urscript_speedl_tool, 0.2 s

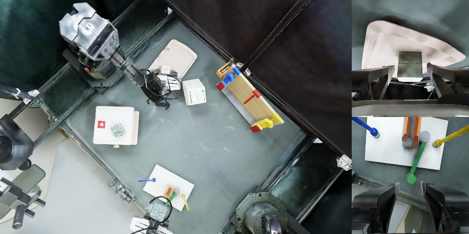R -60 802 -265, 19 96 23, 93 -10 -35, 34. L -41 857 335, 8 72 69, -100 2 10, 55. Camera 885, 0 99 14, 100 0 0

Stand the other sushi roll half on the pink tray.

speedl(in_tool([0.000, 0.000, 0.000, 0.00, 0.00, 0.00]), a=5) # right
rq_move(113) # right
speedl(in_tool([-0.002, 0.001, -0.065, 0.00, 0.00, 0.00]), a=5) # left
rq_move(20) # left
